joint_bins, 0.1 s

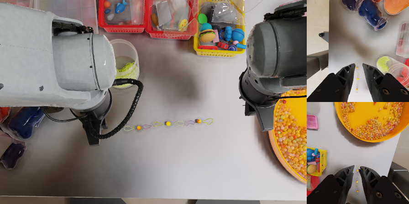R joints 45 -60 -72 -125 -107 -30 -20, 302 -178 123, 0 0 -100, -100 1 0, 18. L joints -39 -71 60 -120 92 -36 13, 302 105 117, 0 0 -100, 100 3 0, 18. Camera 102 19 827, 29 -3 -96, -9 -100 0

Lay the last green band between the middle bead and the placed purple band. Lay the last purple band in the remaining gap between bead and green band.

128 128 128 128 128 128 128 58 127 129 129 127 129 128 129 58
